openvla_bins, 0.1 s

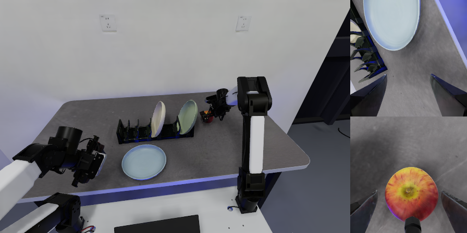R 198 3 1016, -30 32 90, 88 -26 39, 88. L -281 170 636, 21 31 93, -34 91 -23, 60. Camera 627, 0 -82 -58

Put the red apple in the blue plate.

128 129 129 128 128 127 139 128 128 128 128 128 128 179
